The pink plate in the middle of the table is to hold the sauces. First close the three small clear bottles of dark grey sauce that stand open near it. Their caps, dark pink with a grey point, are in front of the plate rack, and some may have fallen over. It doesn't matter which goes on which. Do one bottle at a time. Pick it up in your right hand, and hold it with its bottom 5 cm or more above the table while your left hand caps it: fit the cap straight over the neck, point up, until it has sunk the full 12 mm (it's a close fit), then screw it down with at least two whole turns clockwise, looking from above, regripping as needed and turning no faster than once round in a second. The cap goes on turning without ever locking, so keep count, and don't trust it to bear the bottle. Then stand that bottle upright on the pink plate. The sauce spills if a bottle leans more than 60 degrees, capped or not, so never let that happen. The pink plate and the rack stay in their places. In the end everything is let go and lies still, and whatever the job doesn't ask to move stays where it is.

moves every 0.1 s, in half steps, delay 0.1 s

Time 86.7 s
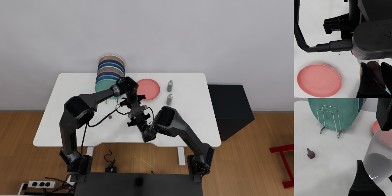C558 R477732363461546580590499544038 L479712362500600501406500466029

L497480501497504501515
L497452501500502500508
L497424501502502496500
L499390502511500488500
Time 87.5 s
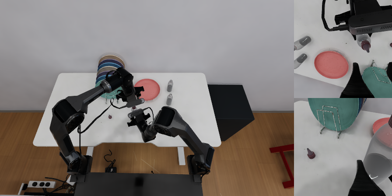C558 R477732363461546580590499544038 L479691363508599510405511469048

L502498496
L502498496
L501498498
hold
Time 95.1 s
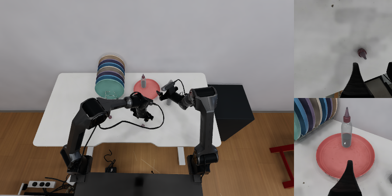C558 R522727404445543572579498562067 L490734353502600501591498459048

R561528444499482502500 L501540485496450503500
R557540444497482501500 L501540485496450503500
R555554443496482500500 L500538487496450503500
R549558447496484500500 L498528490497468501500
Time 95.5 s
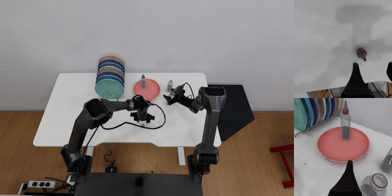C558 R533729398438540567573498568067 L491739351501600500599499486048

R539554453497486501500 L497516494499484502500
R529546459497488501500 L496510498
R516532470497490501500 L498508499
R513528475498492499500 L498506499
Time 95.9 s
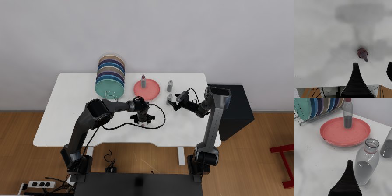C558 R540736392433540563568499573067 L490741350501600500600499497048

R512526482498494499500 L498506499
R512526482 L498506499
R511524483498496499500
R508522484498494499500
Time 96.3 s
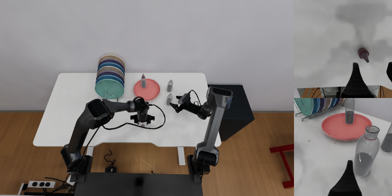C558 R542739390432540561567499575067 L490742350500600500600500496048

R508520486
R508520486
R508518486499496502500
R504514488
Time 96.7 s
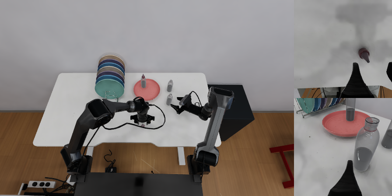C558 R544742389431540560565499576067 L490742350500600500600500496048

R501512489
R498508492
R498508492
R498508492
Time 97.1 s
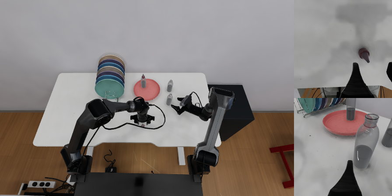C558 R545742388430540560565499576067 L490742350500600500600500496048

R498508492
R499506493
R500504496
R500502496
hold
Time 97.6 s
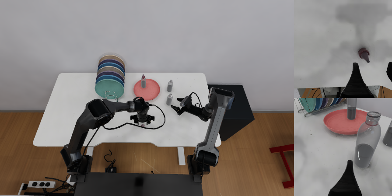C558 R545743388430540559564499577067 L490742350500600500600500496048

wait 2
R483510511 L500520500
R469516520 L499536502
R465516522 L499540502
R470514527 L499538502
R476514528 L497534501
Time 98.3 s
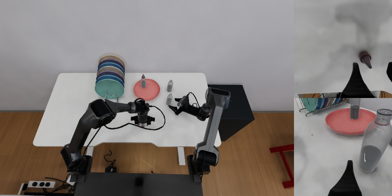C558 R540745389429540558563500578067 L491747350500600500600500496048

R481512526 L495530502
R483512523 L495526502
R487510520 L495520502
R488510518 L493518501
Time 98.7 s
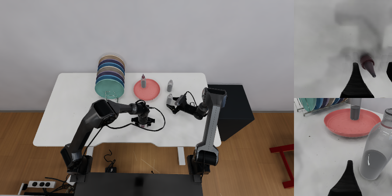C558 R537747392429539558563499578067 L491751350500600500600500495048

R488510518 L493518501
R488510518 L493520501
R492510516 L493518501
R495506513 L493512501
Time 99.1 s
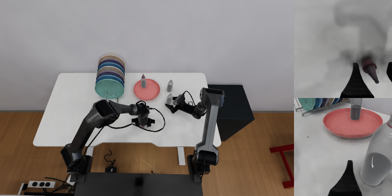C558 R535748394429539558563499578067 L491754349500600500600500495048

R497504510 L492506502
R500504509 L492502502
R500504509 L492502502
R501504507 L493502501
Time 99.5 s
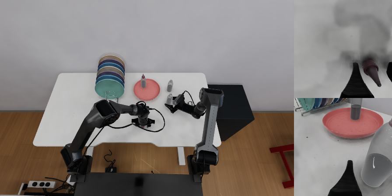C558 R535748394429540558563499578067 L491755350500600500600500496048

R499502506 L496502500
hold
hold
hold
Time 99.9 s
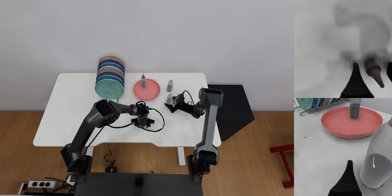C558 R535749395430540559564499577067 L490755350500600500600500496048

hold
hold
R500498500501500498460 L500500500498498499460
R500500500501500498460 L500500500498498499460
R500500500501500498460 L500500500500500500467
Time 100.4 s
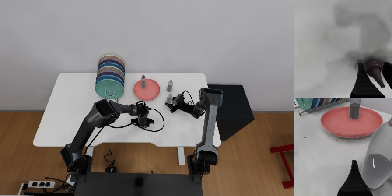C558 R535749395430541559564499577046 L490755350500600500600500496028

R500498500500500500463 L501500498500500500480
R501498498500500500463 L501500498500500500480
R501498498500500500463 L501500498500500500480
L501470498
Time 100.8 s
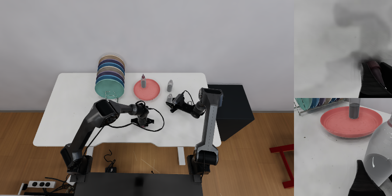C558 R535749395430541559564499577038 L490755350500600500600500497021

L499440497
R498470499 L499414502499492497490
R498442499 L496404503499486497490
R484426492 L492410507500470496490
R468424483501504503490 L488418514499458493490
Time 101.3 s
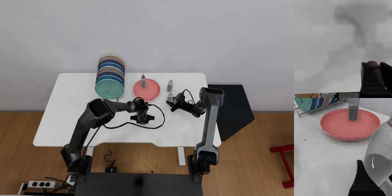C558 R535744395431542559565499576038 L490743351502600501600498501021

R446448469501506503490 L484428517500450491490
R435468465501510503490 L482434517498448490490
R429480462501510503490 L480438517498448490490
R428482464504512502490 L481438515498448490490
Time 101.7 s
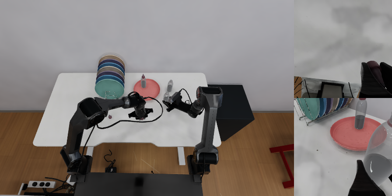C558 R526737390433543560567501574038 L489732354507600504596492526021

R429480467505512503490 L479438514497448489490
R429478467506512501490 L479440514498448487490
R431478468504512500490 L478440511498448487490
R431478468504512500490 L476440510498448487490
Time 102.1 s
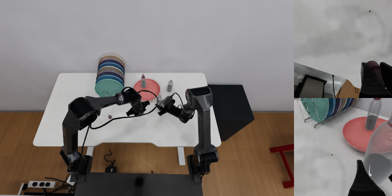C558 R514737383437544563571501570038 L486723357512599508584486552021

R431480468504512502490 L475440509495448488490
R431480468504514502490 L475440509495448488490
R429480467505514503490 L474442507494450486490
R431480468507514504490 L473442504494450486490
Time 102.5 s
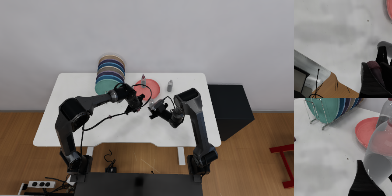C558 R502736376441546567575500566038 L483714360517598511565480573021

R431480468506514506490 L471442503494450486490
R431480468508514506490 L471442503494450486490
R434480474508512506490 L477468501495458488490
R441480480508512506490 L480494499494468490490
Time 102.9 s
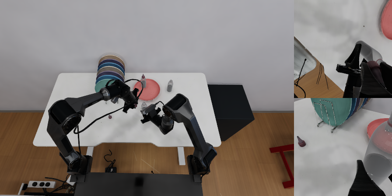C558 R490735369445545571579499561038 L480705361521596516541477588021

R452486484507510504490 L486510497495476493490
R471492491504506502490 L494506499498486495490
R476496494503506499490 L501496503500492496490
R476498494 L503492504
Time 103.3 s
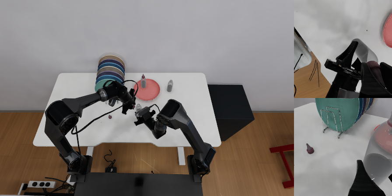C558 R483732366448542574582499558038 L477707360521597515530479593021

R474496493 L501490503
R478496495504502502490 L501490503
R480498496 L501492503
R481498497502504501490 L501492503
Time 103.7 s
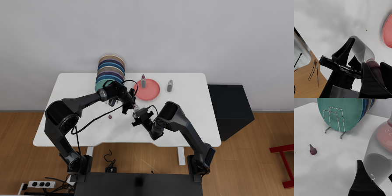C558 R480732364449542575583499556038 L477706361522596515529479593021

R480498496 L502494501
R482498495
R488498498
R490498502
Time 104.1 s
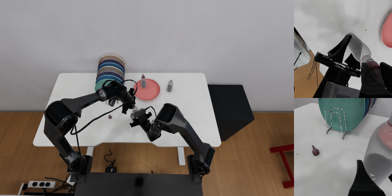C558 R478732363450542576584499555038 L477706361522596515528478593021

R494498503
R494498503
R494498503
R494498503
R496498503
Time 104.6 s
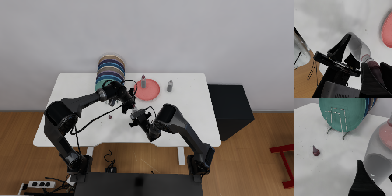C558 R477732363450542576584499555038 L477706361522596515528478593021

hold
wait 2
L495508497
L490518493496500498490
L492526494
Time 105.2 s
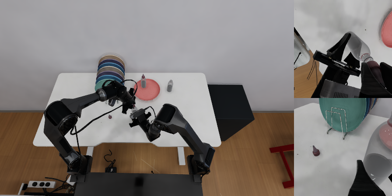C558 R477732363450542576584499555038 L477706361523596516528478594021

L494532494
L498528499
L502526501
L504524502
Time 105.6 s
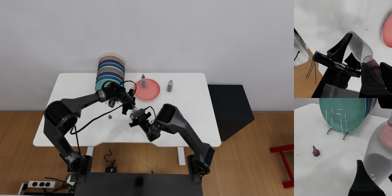C558 R477732363450541576584499555038 L477708361525596516526478594021

L505522503
L507518504
L511514506
L510514503
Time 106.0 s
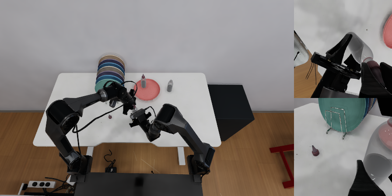C558 R477732363451541577584499555038 L478709361524596515527478594021

L510510503
R496498498 L507510499494502511490
R495498497 L504512497489502517490
R493498496 L503512495482502525490
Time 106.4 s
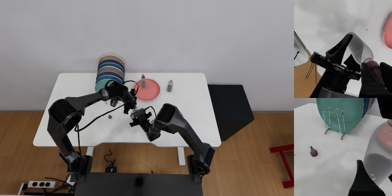C558 R478732364452541577584499553038 L479710362522597513527481594021

R493498496 L501514494481504528490
R495498497 L499514493482504529490
R495498497 L498514492483504527490
R495498497 L495516493487504520490
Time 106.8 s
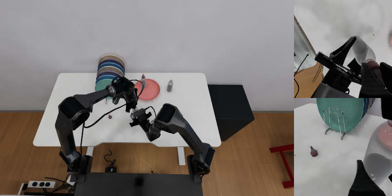C558 R478732364452541577584499554038 L479710362509599504529494596021

R496498498 L494516494489502517490
L496514495494502511490
L497510496498502508490
L499510497
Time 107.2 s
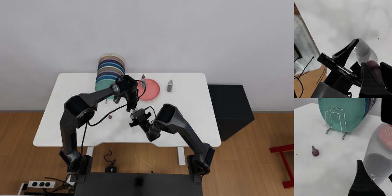C558 R477732363451541577584499554038 L478711362503600499529500596021

L499508497
L501508498
L501508498
L500506500
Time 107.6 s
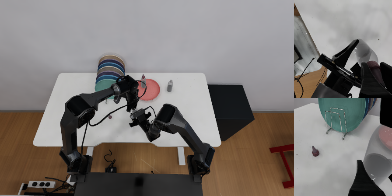C558 R477732363451541577584499554038 L478712362501600499530500596021

L501504498
L501504498
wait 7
L498502499500548500490
L498502499501594498490
L498502499501632498490
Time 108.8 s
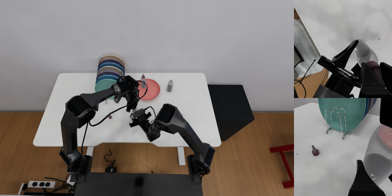C558 R477733363451542576584499555038 L478712362501600499541500591021

L498502499503642499490
L496502498503646499490
L496500498503646499490
L496502498503646499490
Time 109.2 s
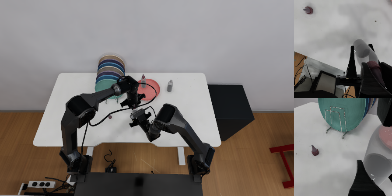C558 R477733363451542576584498555038 L478712362501600499593500536021

L496502498503646499490
L495502497503646499490
L495502497503646499490
L496500498503646499490
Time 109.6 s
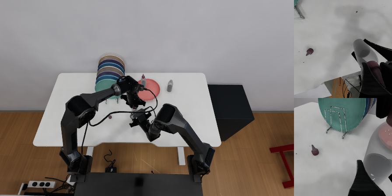C558 R477733363451542576584498555038 L478712363500600498590499456021

L495502497503644499490
L494502499501644498490
L494502499501646498490
L494502499501646498490
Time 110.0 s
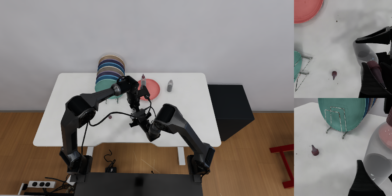C558 R477733363451542576584499555038 L478712363500600498530498405021

L494500499503644499490
L494500499503644499490
L494502499502644501490
L493502501502644501490
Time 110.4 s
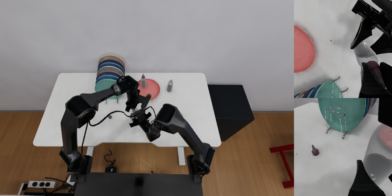C558 R477733363451542576584499555038 L479712363500600499451499413021

L495500502500646500490
L495498502500600500514
L496494500500552500514
L496494500498468499512
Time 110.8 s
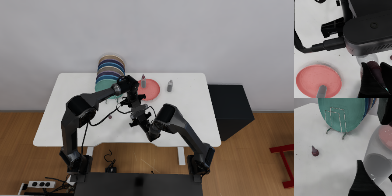C558 R477732364450540577584499555038 L479712363499600498406499465028

R504512497 L496492503498408499500
R505516496 L496490503498368499500
R505516496 L496490503498354499500
R505516496 L496490503498352499500
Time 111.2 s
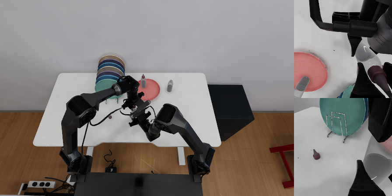C558 R476730364450539577584499555038 L479713363499600498431498428034

R504514497 L496490503498350499500
R504512497 L495490502498350499500
R504510497 L496490500498350499500
R503506499 L494490499498352499500
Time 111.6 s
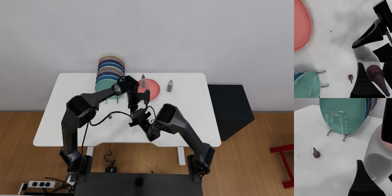C558 R476731364450540577584499555038 L479713363499600498507498400034

R503506499 L494492499496352498500
R502504501 L494492499498352499500
L494490499498350499500
L496490500498350499500
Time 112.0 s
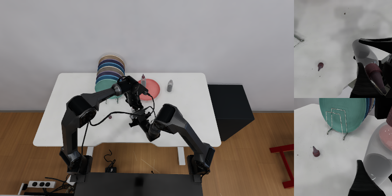C558 R477732363450541577584499555038 L478713362500600497578499438034

L496490500498350499500
L496490500498352499500
L496490500498352499500
L496490500500398500500
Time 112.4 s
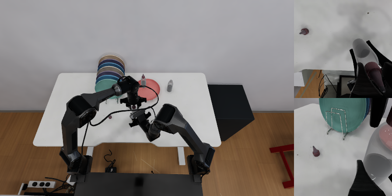C558 R477732363450541577584499555038 L478713362500600498599500517034

L495490502501446498500
L495490502501484498500
L496490500
L495490502
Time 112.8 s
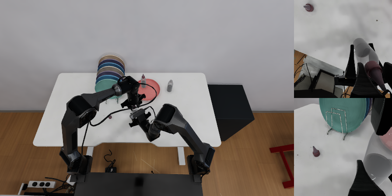C558 R477732363450541577584499555038 L478713361500600498588501547034

L495490502
L495490502
L495492502
L496494503
L497498501
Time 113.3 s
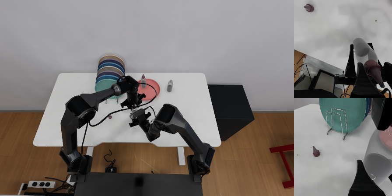C558 R477732363450541577584499555038 L478712361501600499588500548034

hold
hold
hold
L498500499500500500476
L497500501500500500476
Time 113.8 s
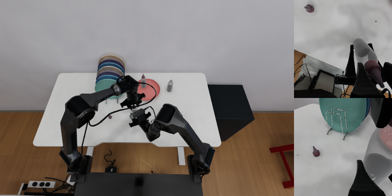C558 R477732363450541577584499555038 L478712362501600499588500548028

L499506502500500500488
L500512500500500500490
L500510500500546500490
L500508500502594501490
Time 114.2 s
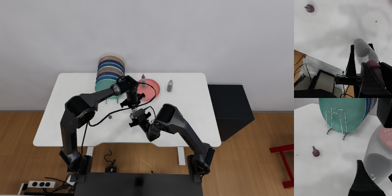C558 R477732363451541576584499555038 L478712362501600499589500546021

L500506500503632499490
L500506500503644499490
L500506500503648499490
R500496500 L500506500503648499490
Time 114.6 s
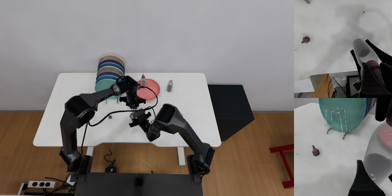C558 R477733363451542576584499555038 L477712362501600498598499480021

R500496500 L500506500503648499490
L498506499504648500490
L500506500504648500490
L500506500504648500490
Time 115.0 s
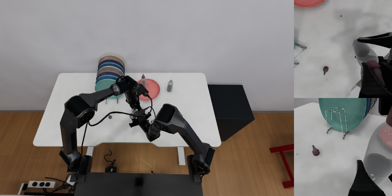C558 R477733363451542576584499555038 L478712363501600498551498414021

L500504500502648501490
L500504500502648501490
L500506500502648501490
L502506501502648501490
